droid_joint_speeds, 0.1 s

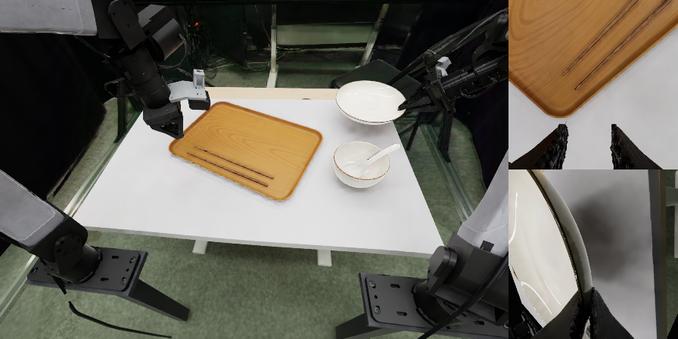R joints -22 135 112 -74 -44 -10, 446 -363 76, 19 68 -71, -19 -69 -70, 7. L joints -23 91 70 -61 1 45, 286 187 120, 13 -8 -99, -92 -37 -9, 35. Camera -98 -54 465, 62 11 -78, 11 -99 -6

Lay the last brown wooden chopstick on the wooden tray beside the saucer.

[0.00, 0.00, 0.00, 0.00, 0.01, 0.00, 1.00, 0.48, -0.41, -0.15, -0.06, 0.02, -0.69, 0.54]
